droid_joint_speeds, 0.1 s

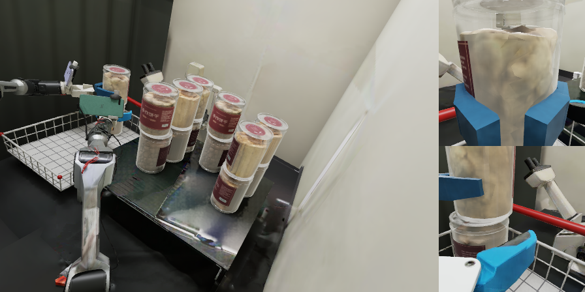R joints 47 126 -99 31 -24 109, 552 193 222, 81 58 -11, 58 -81 0, 120. L joints 26 119 -94 75 -65 72, 616 261 278, 78 -62 10, -62 -78 3, 110. Camera -252 -529 800, 84 21 -51, 39 -87 29

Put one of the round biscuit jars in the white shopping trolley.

[0.17, -0.51, 0.70, 0.49, -0.28, -0.40, 0.00, 0.08, 0.26, -0.46, 0.11, 0.00, -0.23, 0.29]
